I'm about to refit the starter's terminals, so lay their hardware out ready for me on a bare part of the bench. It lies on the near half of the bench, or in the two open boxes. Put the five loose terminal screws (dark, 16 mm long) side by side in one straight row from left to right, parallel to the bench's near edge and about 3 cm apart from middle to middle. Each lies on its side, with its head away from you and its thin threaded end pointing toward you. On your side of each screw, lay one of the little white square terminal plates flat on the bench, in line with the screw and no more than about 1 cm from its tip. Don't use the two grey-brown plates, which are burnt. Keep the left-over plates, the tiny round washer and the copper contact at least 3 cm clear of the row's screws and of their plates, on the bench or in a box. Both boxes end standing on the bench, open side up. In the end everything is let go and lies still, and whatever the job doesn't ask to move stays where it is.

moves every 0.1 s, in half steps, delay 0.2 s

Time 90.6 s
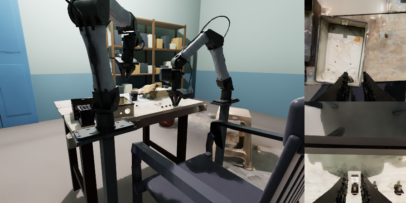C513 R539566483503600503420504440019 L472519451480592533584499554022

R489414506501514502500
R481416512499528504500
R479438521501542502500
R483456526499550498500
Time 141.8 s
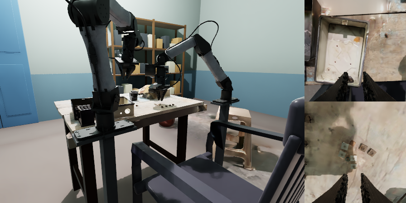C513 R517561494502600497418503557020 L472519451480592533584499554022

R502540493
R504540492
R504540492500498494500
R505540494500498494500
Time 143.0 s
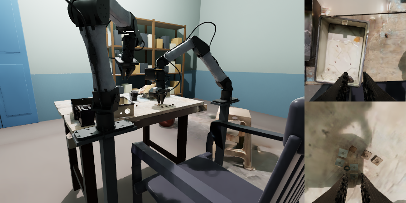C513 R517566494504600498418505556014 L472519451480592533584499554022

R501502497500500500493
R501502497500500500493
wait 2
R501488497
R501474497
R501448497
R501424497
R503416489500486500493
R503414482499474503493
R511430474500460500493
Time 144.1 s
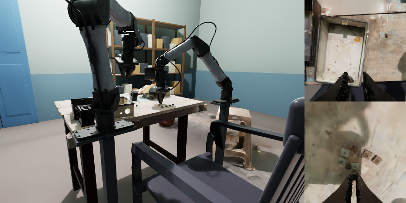C513 R517564493504600498417505555008 L472519451480592533584499554022

R512438471499452503493
R507440470499448504493
R506440471498448507493
R506442471498448507493
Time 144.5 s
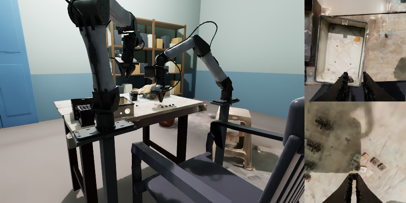C513 R518562488507600499407507536008 L472519451480592533584499554022

R507442470497446505493
R507446470499446504493
R509448470499446504493
R510448472499446504493
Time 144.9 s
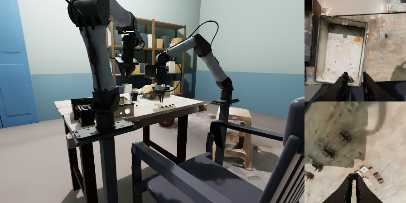C513 R518561484506600500401506514008 L472519451480592533584499554022

R510448472499446504493
R509448474499446504493
R509448474499446504493
R509448474497446505493
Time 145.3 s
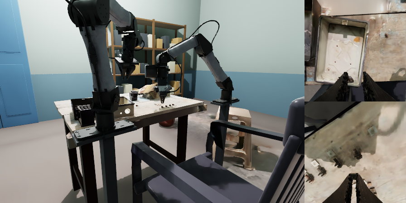C513 R519561478506600501402506484008 L472519451480592533584499554022

R508446472497446505493
R508450472497446505493
R507452470497446505493
R505452482497460505493
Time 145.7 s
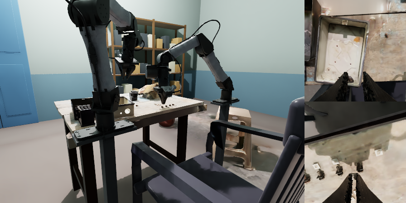C513 R520561474506600502408507461008 L472519451480592533584499554022

R501460491497476505493
R500466500497488505493
R498472501497492505493
R498478501497494505493
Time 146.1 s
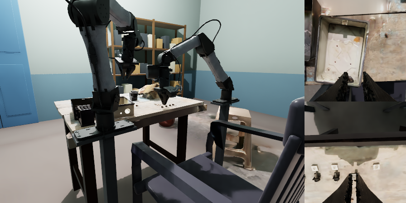C513 R521561470506600503417507445008 L472519451480592533584499554022

R498482501497496505493
R498486501497496505493
R497484499497498505493
R496478499
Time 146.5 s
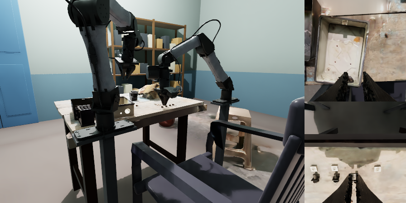C513 R521563470506600503419507442008 L472519451480592533584499554022

R496476499
R497474499
R498474501
R498474501
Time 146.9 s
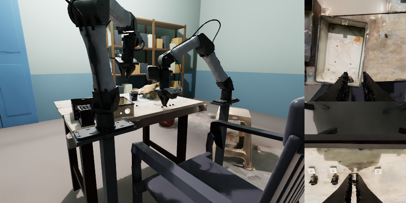C513 R521563470505600503419506442008 L472519451480592533584499554022

R498474501
R500476500
R500476500
R500482500
R503492501
R505500503
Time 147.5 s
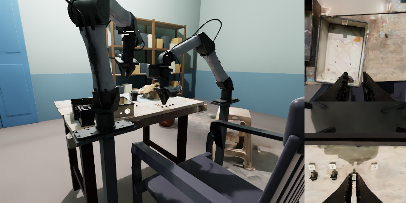C513 R520560470502600502419503442008 L472519451480592533584499554022

R504500501
hold
hold
hold
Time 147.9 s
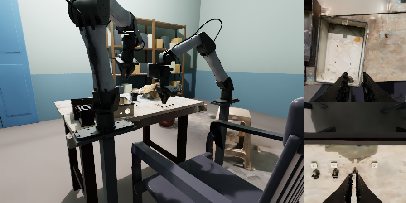C513 R521560470503600502419504441008 L472519451480592533584499554022

hold
hold
hold
hold
hold
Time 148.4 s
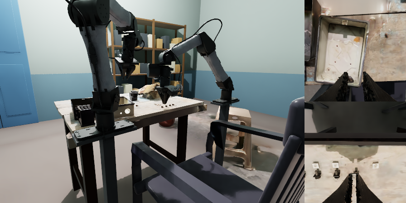C513 R521560470504600503419504441008 L472519451480592533584499554022

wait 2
R497512503
R497518505
R497520505
R497524503
R497530505
R495536506
R495540506
R498548507
R500548506
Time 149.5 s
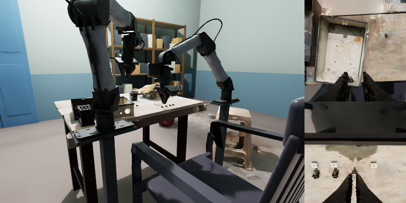C513 R520560470503600502419503441008 L472519451480592533584499554022

R501546508
R501542508
R502542508
R502542508
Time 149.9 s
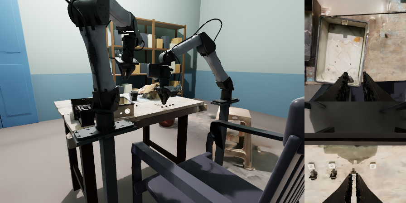C513 R520561470502600502419502441008 L472519451480592533584499554022

R502540508
R502534508
R499522504
R498508501
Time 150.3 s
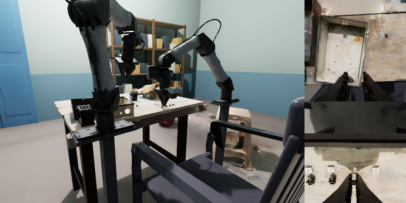C513 R521565471504600502419504441008 L472519451480592533584499554022

hold
hold
hold
hold
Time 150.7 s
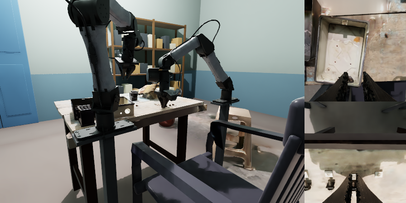C513 R520566471503600502419504441008 L472519451480592533584499554022

R503496501500502500514
R503494501500502500512
R502482499500502500510
R500470500
R500446500 L503510510499496496500
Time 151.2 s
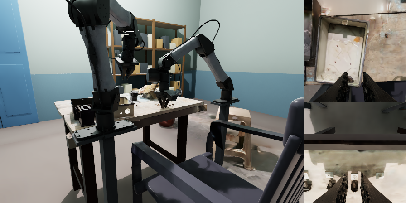C513 R520566471503600502419504441019 L472519451480592533584499554022

R501420502 L506518519498492492500
R517408520500510500500 L513534534494486489500
R534404542501518502500 L521546548491480484500
R542414546500520500500 L521538548496480482500
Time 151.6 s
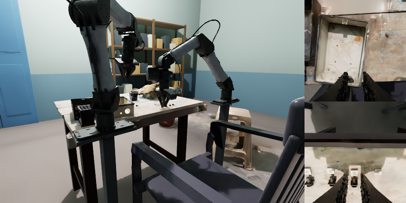C513 R520564471504600502419504441019 L473521451479593531584501555022

R555426554500526500500 L524532555500476479500
R560442559501530497500 L525528559502474479500
R571450566501534496500 L527534565499472477500
R565446567502538499500 L527542565495472478500
